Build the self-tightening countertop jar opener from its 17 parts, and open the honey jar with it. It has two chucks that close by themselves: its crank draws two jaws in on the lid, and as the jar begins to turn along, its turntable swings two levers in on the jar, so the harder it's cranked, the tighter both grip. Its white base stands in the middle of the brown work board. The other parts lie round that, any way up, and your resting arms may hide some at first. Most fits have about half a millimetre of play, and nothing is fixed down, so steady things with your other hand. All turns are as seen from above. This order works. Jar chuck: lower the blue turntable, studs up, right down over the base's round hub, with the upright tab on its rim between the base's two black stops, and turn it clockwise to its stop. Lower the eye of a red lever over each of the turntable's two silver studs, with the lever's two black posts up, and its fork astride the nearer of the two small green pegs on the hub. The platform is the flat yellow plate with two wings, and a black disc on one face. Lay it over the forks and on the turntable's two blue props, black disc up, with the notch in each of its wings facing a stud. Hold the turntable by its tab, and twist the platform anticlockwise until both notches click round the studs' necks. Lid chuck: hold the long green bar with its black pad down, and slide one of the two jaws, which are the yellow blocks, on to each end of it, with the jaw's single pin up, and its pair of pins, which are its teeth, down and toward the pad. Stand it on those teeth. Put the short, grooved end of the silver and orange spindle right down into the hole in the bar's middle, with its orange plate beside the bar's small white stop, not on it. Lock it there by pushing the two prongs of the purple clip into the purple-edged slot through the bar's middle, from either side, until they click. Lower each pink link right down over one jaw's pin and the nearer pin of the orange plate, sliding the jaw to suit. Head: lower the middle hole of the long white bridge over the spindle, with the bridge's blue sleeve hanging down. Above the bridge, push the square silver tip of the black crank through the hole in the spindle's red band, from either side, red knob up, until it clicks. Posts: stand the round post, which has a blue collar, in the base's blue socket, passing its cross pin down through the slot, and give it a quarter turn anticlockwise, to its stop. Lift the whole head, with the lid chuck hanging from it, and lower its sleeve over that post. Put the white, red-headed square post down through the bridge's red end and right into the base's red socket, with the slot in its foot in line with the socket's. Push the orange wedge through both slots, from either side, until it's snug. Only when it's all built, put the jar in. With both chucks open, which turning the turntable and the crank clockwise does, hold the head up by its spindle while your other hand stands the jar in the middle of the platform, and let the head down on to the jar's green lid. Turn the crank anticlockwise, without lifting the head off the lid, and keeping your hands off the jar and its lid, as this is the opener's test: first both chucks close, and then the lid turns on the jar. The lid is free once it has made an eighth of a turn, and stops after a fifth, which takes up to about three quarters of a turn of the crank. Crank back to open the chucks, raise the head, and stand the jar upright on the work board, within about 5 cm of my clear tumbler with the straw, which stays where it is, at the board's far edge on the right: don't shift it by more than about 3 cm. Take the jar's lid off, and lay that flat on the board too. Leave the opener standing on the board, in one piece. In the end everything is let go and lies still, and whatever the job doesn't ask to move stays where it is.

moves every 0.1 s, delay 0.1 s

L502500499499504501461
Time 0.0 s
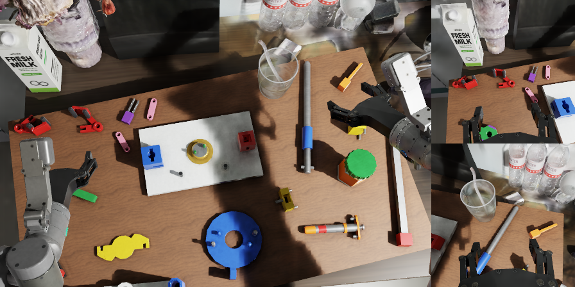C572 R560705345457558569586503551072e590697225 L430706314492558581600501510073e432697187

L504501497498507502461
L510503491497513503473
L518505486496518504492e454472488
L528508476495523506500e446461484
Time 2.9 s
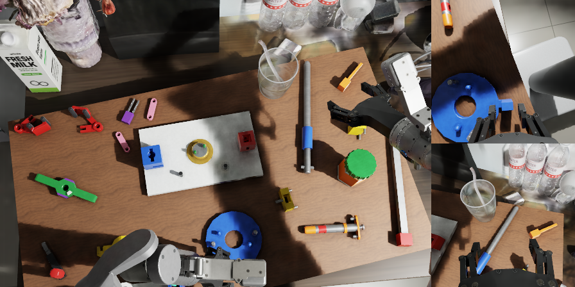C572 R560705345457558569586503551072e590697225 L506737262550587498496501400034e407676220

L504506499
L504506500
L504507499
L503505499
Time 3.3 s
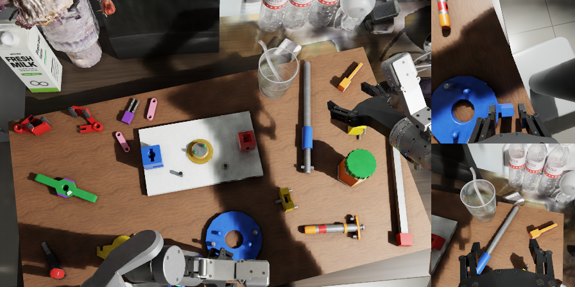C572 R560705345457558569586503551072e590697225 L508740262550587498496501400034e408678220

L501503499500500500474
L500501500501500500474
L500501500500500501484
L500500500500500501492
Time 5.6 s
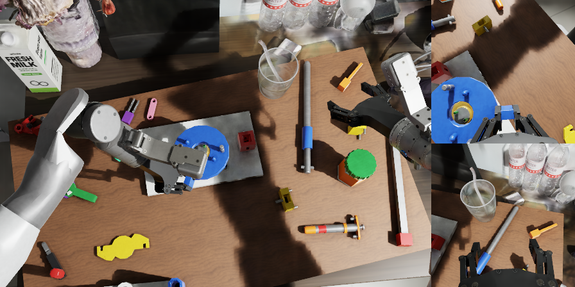C572 R560705345457558569586503551072e590697225 L485724306556581482469500405017e412659246

L493520510
L500512501e503493506
L502504499e500491505
hold
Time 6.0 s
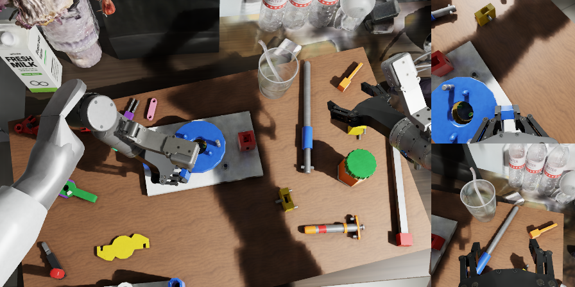C572 R560705345457558569586503551072e590697225 L483730310557580480468499405017e416657251

hold
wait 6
L500502500
L501505501
L501508501
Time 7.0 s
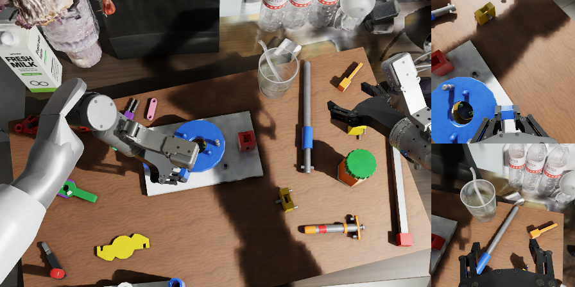C572 R560705345457558569586503551072e590697225 L483730310556580480467500405017e416655251

L501509500500501500490e503491506
L501509499e502489506
L497509501
L499507500
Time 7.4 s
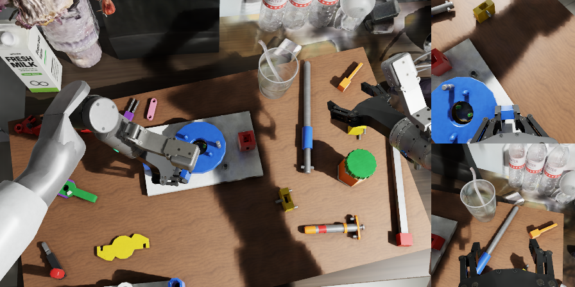C572 R560705345457558569586503551072e590697225 L483733310557580480467500406017e417653253

L501505500
L502504499e502492504
L502503499e502490505
L500503500
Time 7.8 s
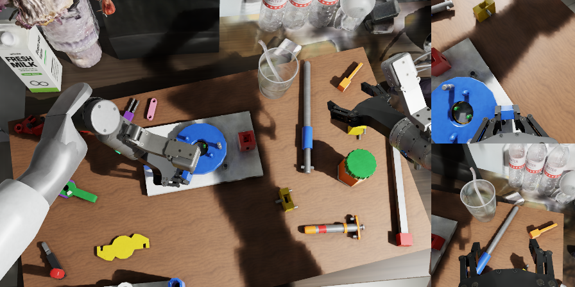C572 R560705345457558569586503551072e590697225 L484734310557580480467500406017e417652253

L502502499
L503501499501500503490
L503501499502500504490e500487504
L502500499502501505490e500485505
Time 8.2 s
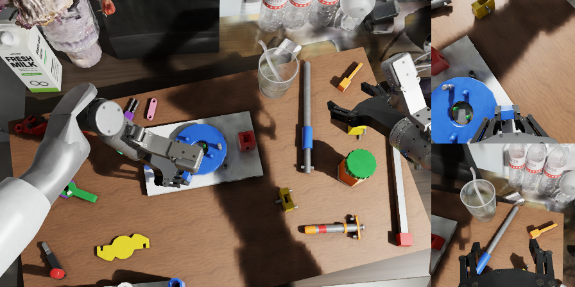C572 R560705345457558569586503551072e590697225 L484735310555582481467500405017e418650254

L501501499502501506490
L502502500502501505490
L501503499502501504490
L501504500
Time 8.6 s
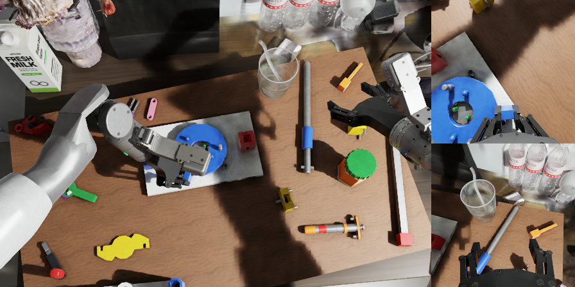C572 R560705345457558569586503551072e590697225 L484736310549586483467500406017e418646256

L501505500e503493504
L499503501500504501490e508493507
L495501502501509501490
L497500502501507501490
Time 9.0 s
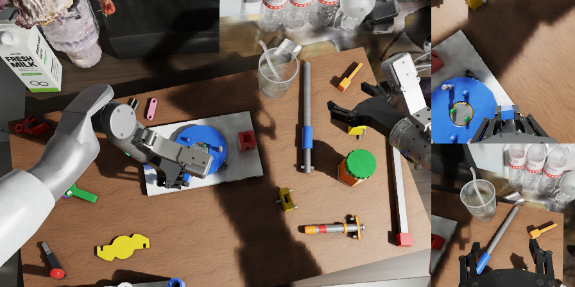C572 R560705345457558569586503551072e590697225 L483737310547586481463500407017e419645257

L497500502500507501490
L496500503500510500490
L498501503500506500490
Le506495504
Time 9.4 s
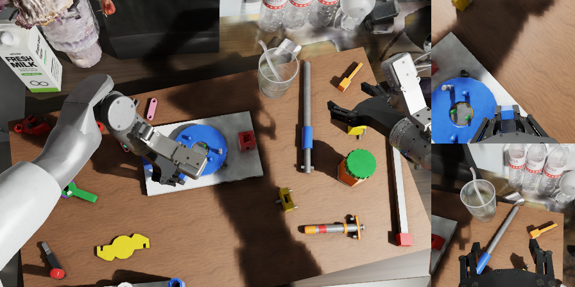C572 R560705345457558569586503551072e590697225 L482737310544587476452500412017e422645259

Le503494503
hold
hold
hold
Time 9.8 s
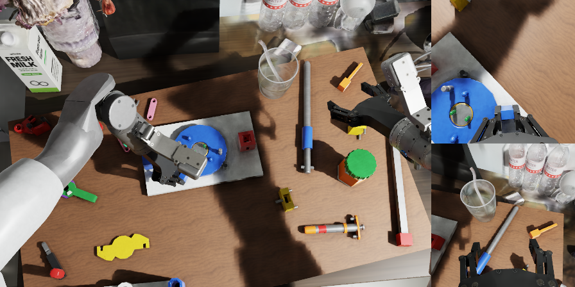C572 R560705345457558569586503551072e590697225 L482737310544587476452500412017e424643260

L500500501500500500514
L500500501500500500508
L500500500500500500505
hold
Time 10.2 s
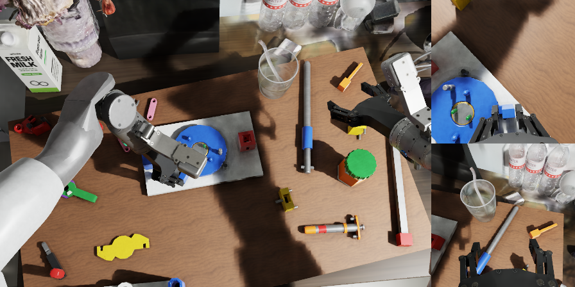C572 R560705345457558569586503551072e590697225 L482737311544587476452500412026e424643260

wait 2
L496493501
L493486503
L488481507501494500533
L486479509501488499533
